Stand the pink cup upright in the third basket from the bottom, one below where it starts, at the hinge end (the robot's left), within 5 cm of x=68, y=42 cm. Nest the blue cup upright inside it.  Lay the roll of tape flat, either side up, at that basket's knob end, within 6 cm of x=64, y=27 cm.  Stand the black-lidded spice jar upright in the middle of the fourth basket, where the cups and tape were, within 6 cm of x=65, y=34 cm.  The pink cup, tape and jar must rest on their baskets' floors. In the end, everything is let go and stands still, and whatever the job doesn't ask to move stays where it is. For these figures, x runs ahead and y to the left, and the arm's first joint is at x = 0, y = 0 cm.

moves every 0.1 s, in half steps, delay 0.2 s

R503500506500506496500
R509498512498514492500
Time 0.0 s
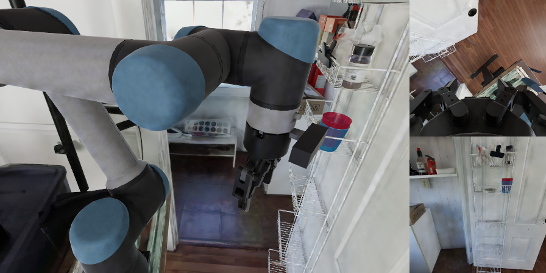C533 R525586330497600500438499422085

R519496527498532480500
R526496538497544473500
R536494558501562459500
R543492566505572452500
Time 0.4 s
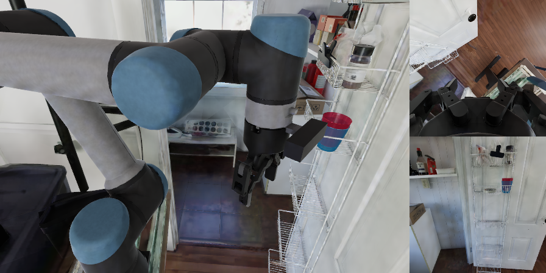C533 R527585333505600499429503430085

R548490576513580445500
R548490576519580442500
R550490577528578440500
R548490576533576438500
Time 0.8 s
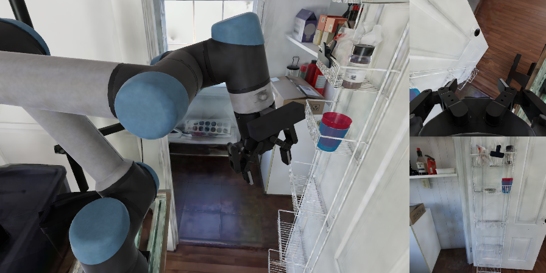C533 R535583343531595494411527463085

R550492577540570438500
R550492577545566438500
R550494577552560438500
R548494576555556437500
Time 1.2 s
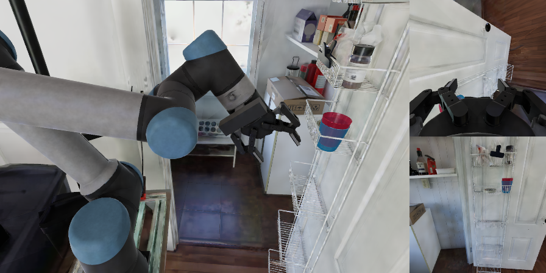C533 R546579359566574488428567521085

R549494575560548435500
R549494575563542435500
R554494570568530438500
R557496570572522440500
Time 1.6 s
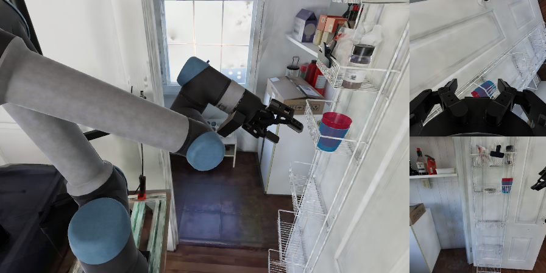C533 R556576373587546484474571565085

R562494561574510443500
R563494559575504446500
R558494547564498456500
R551496541555494465500
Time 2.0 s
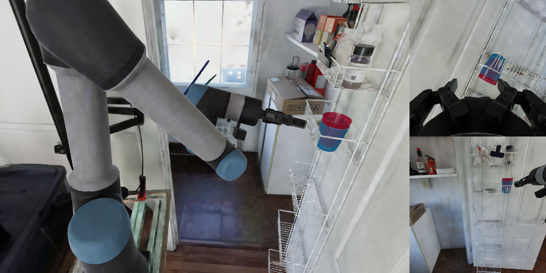C533 R567574385598517487506537593085

R533498526536494477500
R522500517525496484500
R510502506510498494500
R505504503
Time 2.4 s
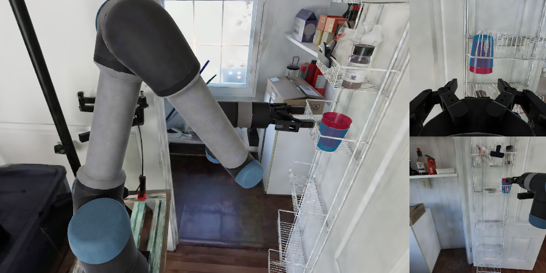C533 R575572392600498492508503600085

R502506501
R500504500
R500504500
hold
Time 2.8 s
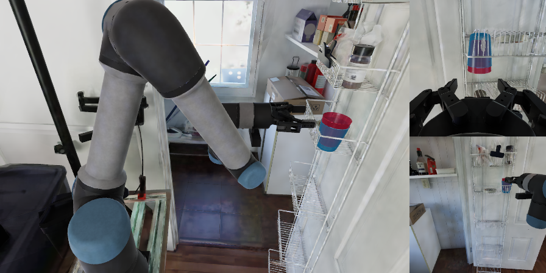C533 R576572393600497493507500600085

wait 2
R513504501
R527506502
R554508503500504500500
R574508503
R582506501
R578502496
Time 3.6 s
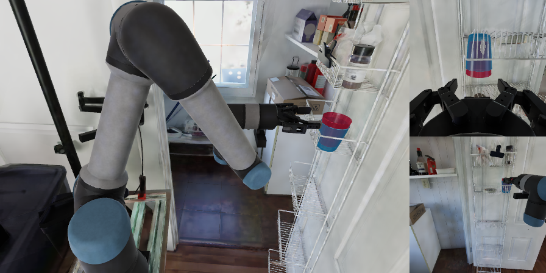C533 R582574393600497492508500600085

R559500494500500500494
R544500495500502500494
R523500497500502500484
R513498498500500500490
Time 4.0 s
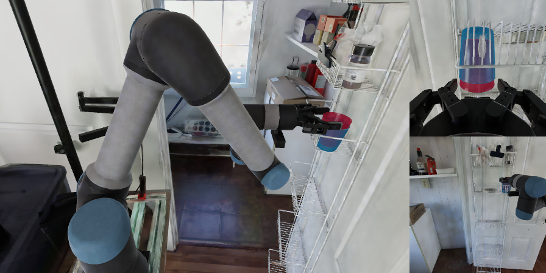C533 R594574393600497491509500600082

R504480498501500498490
R504464498
R501436498500500496500
R501420498499500495500
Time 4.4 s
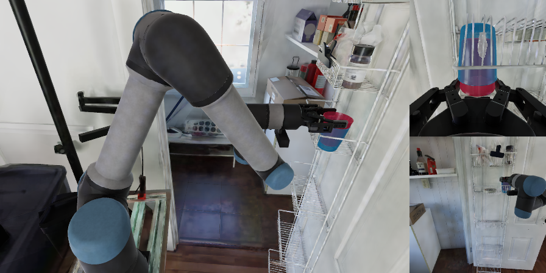C533 R597573393600497491509500600069

R498420499500500493500
R497430498
R494452499
R496464500
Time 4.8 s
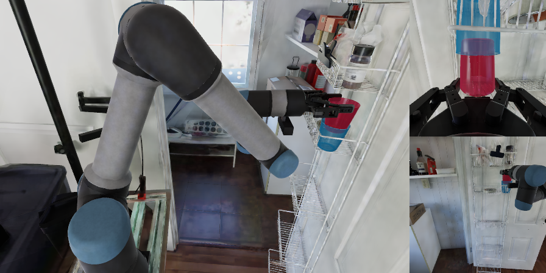C533 R597561393599494491509500600069

R497482501
R498486499
R498490499
R498490499
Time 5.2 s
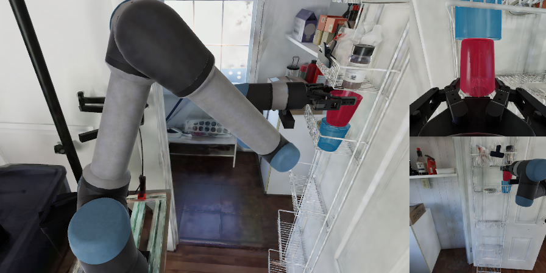C533 R596557393599494491509500600069

R498492499
R498492499
R498494499
R500496500
hold
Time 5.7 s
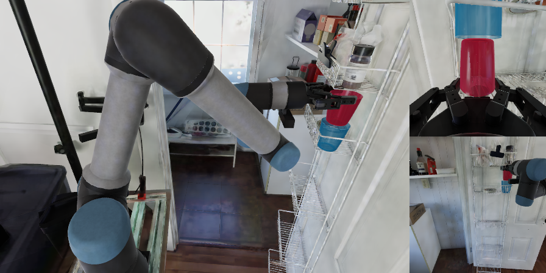C533 R596556393599493491509500600069

hold
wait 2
R487500502
R477498503
R448498507
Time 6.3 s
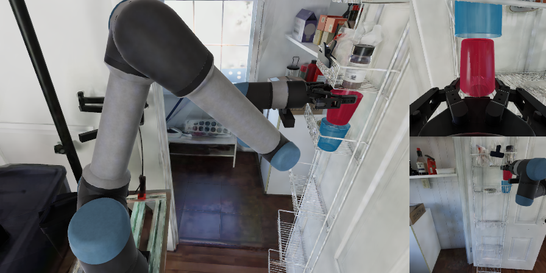C533 R596555393599493491509500600069

R429498512
R405502521
R396504528
R412536541
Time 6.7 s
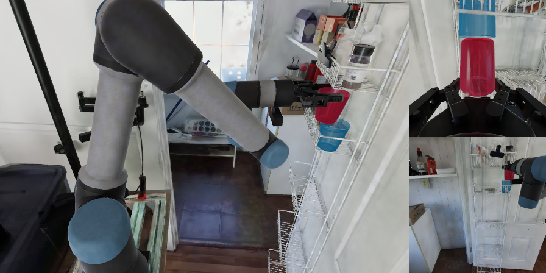C533 R586555394599493491509500600069

R433564549
R471606559499498502500
R489628563499496502500
R510644570500496504500
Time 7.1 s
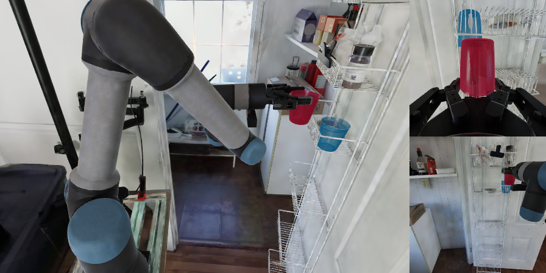C533 R572562402599493491509500600069

R514642572
R522640575500496504500
R525638577
R533636579500496504500
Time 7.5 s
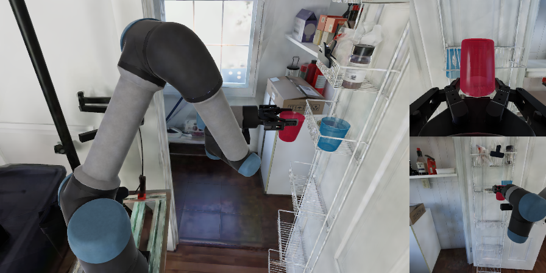C533 R573586414600494493507500600069

R536634578500496504500
R552630569499496506500
R565624563500496504500
R587614553
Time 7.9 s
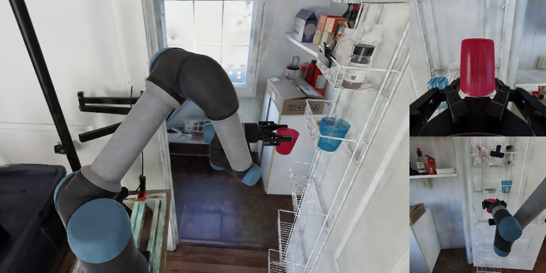C533 R579609428600496495505500600069

R600608543500498504500
R614588522
R618574508
R602570494
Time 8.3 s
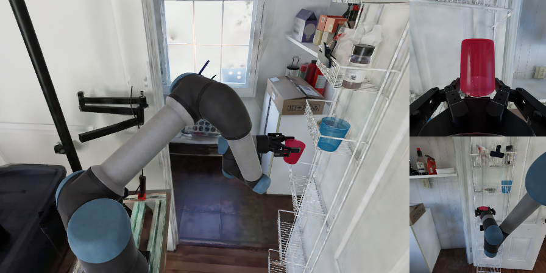C533 R595628438600498497503499600069

R581578491
R546590492
R524596495
R505584496499498502505
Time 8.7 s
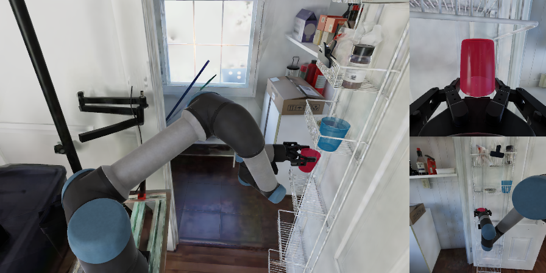C533 R613639438600498497503499600069

R502566497499498502505
R500540496499500502516
R499528497499500502512
R499516497499500502511
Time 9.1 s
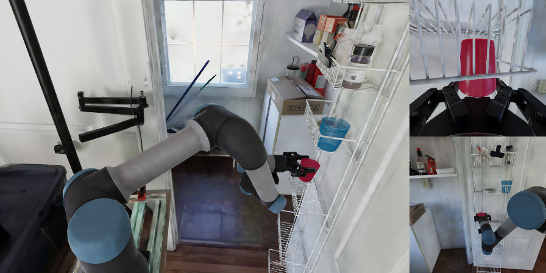C533 R614651438600499498502500600074

R498514499
R499512497
R499514497
R499512497
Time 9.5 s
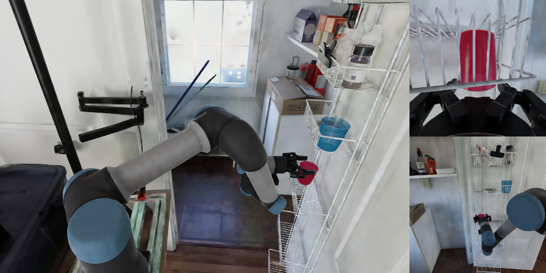C533 R615652438600499498502500600085

R498508499
R498504499
hold
hold
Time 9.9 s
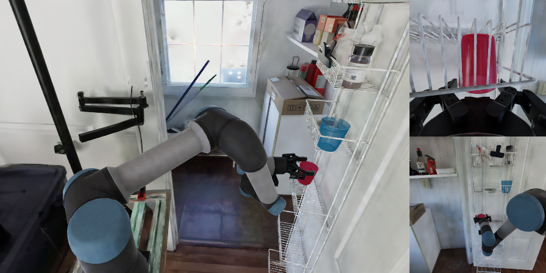C533 R614653437600499498502500600085

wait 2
R488500500
R475498499
R446482501
R425462503
R409426501
R410402497503502499500
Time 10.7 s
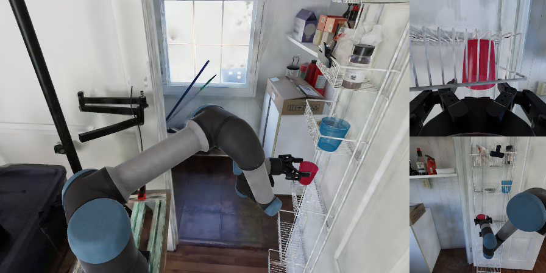C533 R610655437600500498502501600085

R420378479
R429372466502502501500
R445368443501502503500
R455368433501504503500
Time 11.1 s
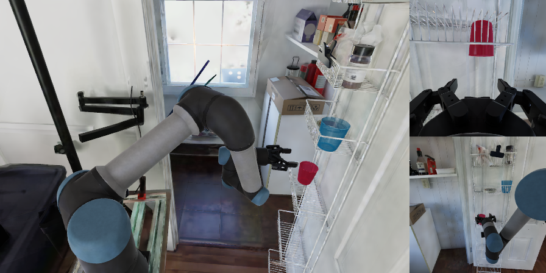C533 R592638434600501497503501600085

R462368421503504502500
R462368421502504501500
R466368418502504504500
R469370418
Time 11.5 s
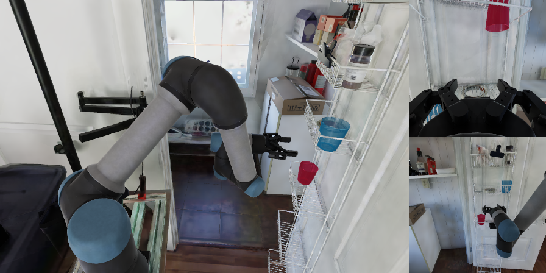C533 R584617422600504495505501600085

R473370415502504504500
R474372413
R479378424501504503500
R481386433
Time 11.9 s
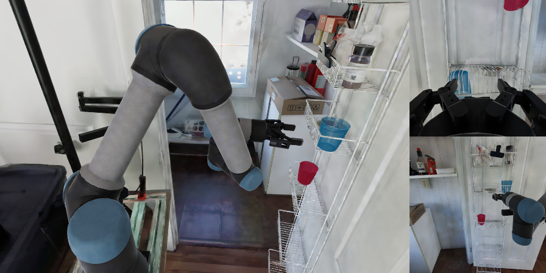C533 R579598408600506493507500600085

R487416458
R491440472
R497472489
R499482495
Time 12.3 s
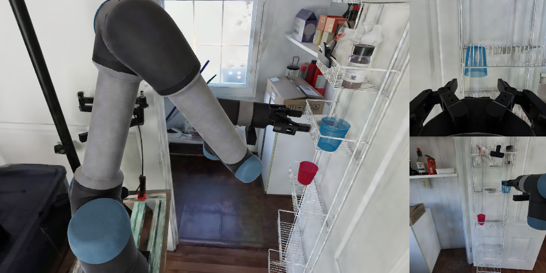C533 R575578396599508491509501600085

R498492499
R498492499
R498492499
R498492499
R498494499
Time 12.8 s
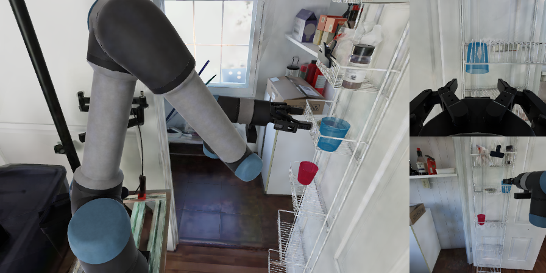C533 R575576395599508491509500600085

R500496500
hold
hold
hold
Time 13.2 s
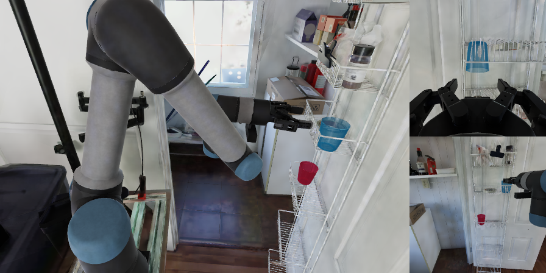C533 R575575395599508491509500600085

R510502499
R523506497
R550512494
R570518494
R580520493
R578520492
R566516494
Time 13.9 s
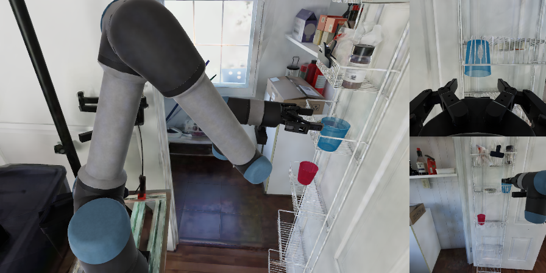C533 R584576394599507491509500600085

R556512495
R535510499501500503489
R522508499501500503489
R509500501499500502484
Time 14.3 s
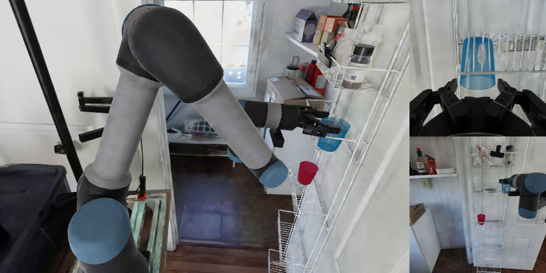C533 R594578393599507491509500600085

R505492499499500502495
R502464501499500502495
R500440500
R495424501
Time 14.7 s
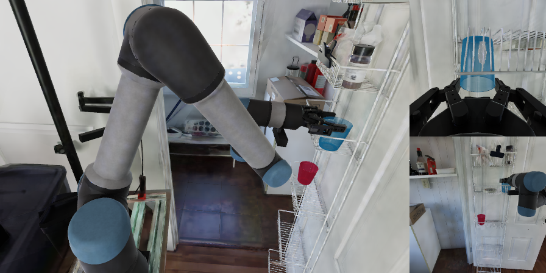C533 R597577393599508491509500600069

R492424502
R491442504
R493460505
R495484504
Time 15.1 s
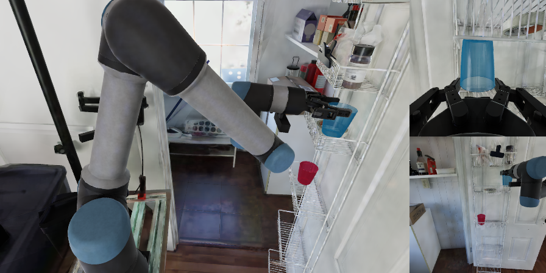C533 R596564393599508491509500600069

R499492502
hold
hold
R486496504
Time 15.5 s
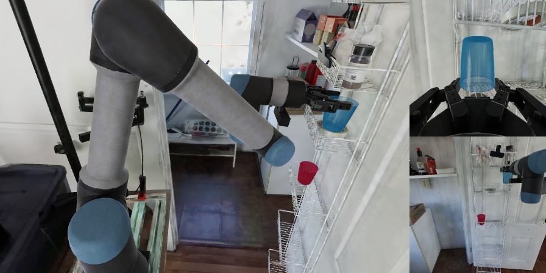C533 R595561393599508491509500600069

R472496505
R436496514
R412498521
R397510535
R402522543
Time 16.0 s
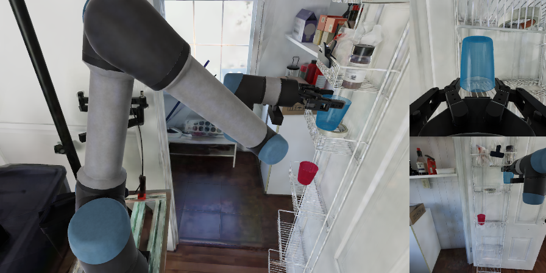C533 R588560394599508491509500600069

R430558557
R457586563500498500500
R490618570
R502628573500496500500
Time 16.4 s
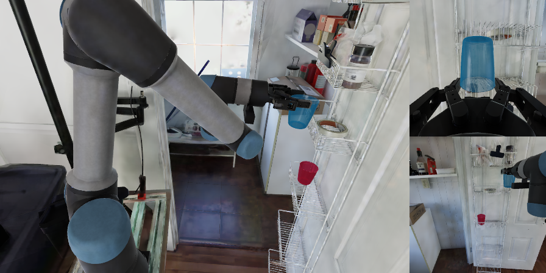C533 R573566403599508491509500600069

R517634574
R522632575500496500500
R528630576
R528630576499496502500
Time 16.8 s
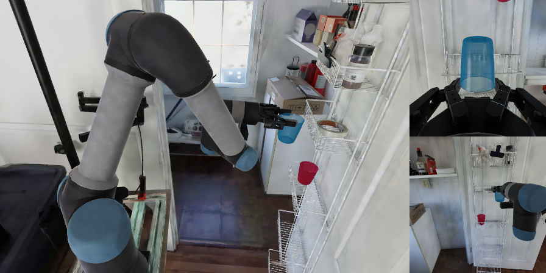C533 R573585414599508493507500600069

R541626574
R551618571499496502500
R580602562
R598588554500496500500
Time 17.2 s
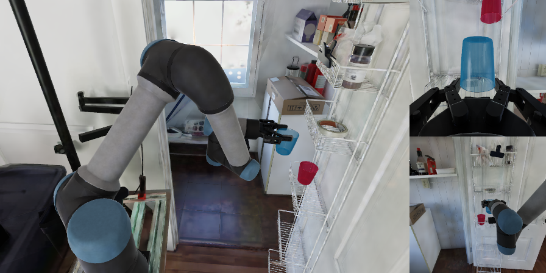C533 R580610429600508495505500600069

R614572535
R616562523499496502500
R606548503
R595540495
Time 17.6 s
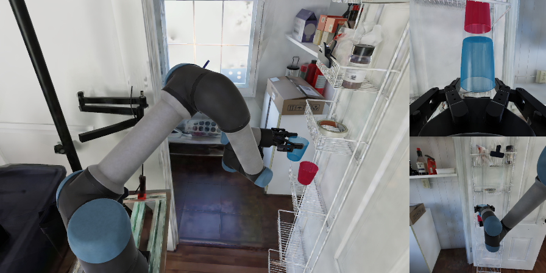C533 R598623438600507497503499600069

R561530491
R539524492
R514516496
R508514498
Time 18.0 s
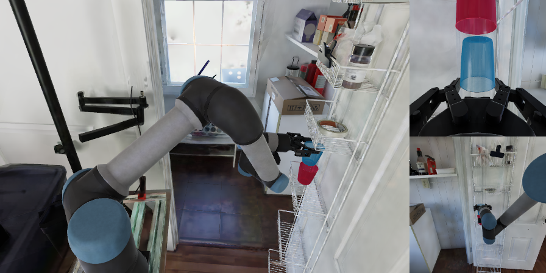C533 R613628438600508498502499600069

R500512500
R500512500
R500512500
R500512500
R500508500
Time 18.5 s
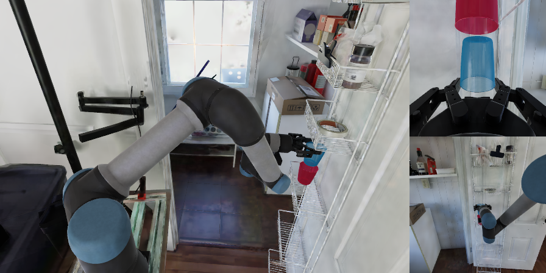C533 R614629438600508498502500600069

R500504500
hold
hold
hold
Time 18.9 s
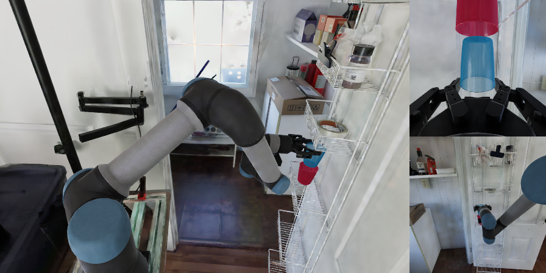C533 R614630438600508498502500600069

hold
R498508499
R498516499
R498538499
R498554499
R498568499
R498568499
